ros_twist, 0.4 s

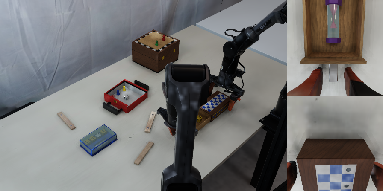R 218 -202 27, -2 17 -98, -100 -2 1, 89. L 210 54 25, 0 -17 -99, -100 -3 1, 26. Camera -301 715 870, 56 -54 -63, -70 -72 0

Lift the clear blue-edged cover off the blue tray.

right_twist: {linear: {x: 0.004, y: -0.005, z: 0.067}, angular: {x: 0.00, y: 0.00, z: 0.00}}
right_gripper: {position: 0.090}
left_twist: {linear: {x: -0.001, y: 0.002, z: 0.061}, angular: {x: 0.00, y: 0.00, z: 0.00}}
left_gripper: {position: 0.026}
